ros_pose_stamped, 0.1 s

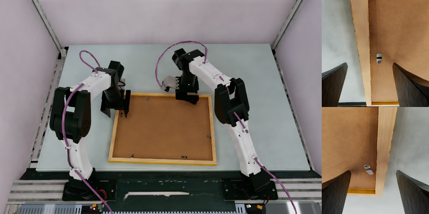R 419 -117 28, -4 4 -100, 100 -2 -4, 70. L 328 224 30, 6 -2 -100, -2 -100 2, 69. Camera -175 19 946, 50 1 -86, 0 -100 -1
right_pose: {position: {x: 0.4186, y: -0.1165, z: 0.0281}, orientation: {x: -0.715, y: -0.699, z: 0.000, w: 0.026}}
right_gripper: {position: 0.0697}
left_pose: {position: {x: 0.3275, y: 0.2242, z: 0.0299}, orientation: {x: 0.999, y: -0.012, z: 0.029, w: 0.010}}
left_gripper: {position: 0.0693}

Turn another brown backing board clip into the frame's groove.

right_pose: {position: {x: 0.4184, y: -0.1166, z: 0.0432}, orientation: {x: -0.714, y: -0.700, z: -0.008, w: 0.019}}
right_gripper: {position: 0.0703}
left_pose: {position: {x: 0.3332, y: 0.2223, z: 0.0429}, orientation: {x: 0.999, y: -0.008, z: 0.042, w: 0.014}}
left_gripper: {position: 0.0699}
